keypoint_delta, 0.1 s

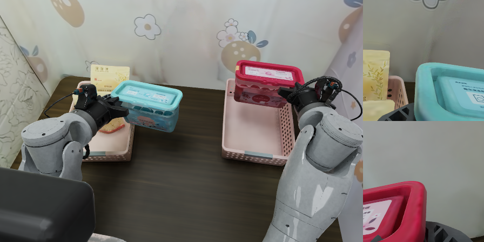R 319 505 457, 13 33 94, 94 25 -22, 3. L -184 513 430, 30 41 86, 95 -17 -25, 2. Camera 703, -1 83 56, 100 2 0

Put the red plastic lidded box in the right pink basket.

R500502500504501498496499500 L500500500496501501504499499
